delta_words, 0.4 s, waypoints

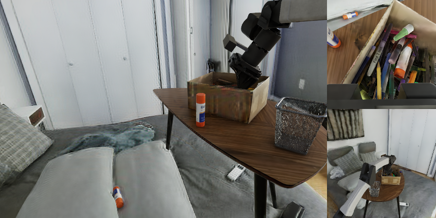R 253 221 651, -49 84 24, 21 -15 97, 16. Camera 304, -2 39 92, 100 6 0

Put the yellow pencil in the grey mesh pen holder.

R left 5 down 9 away 2 cw 1 close 1
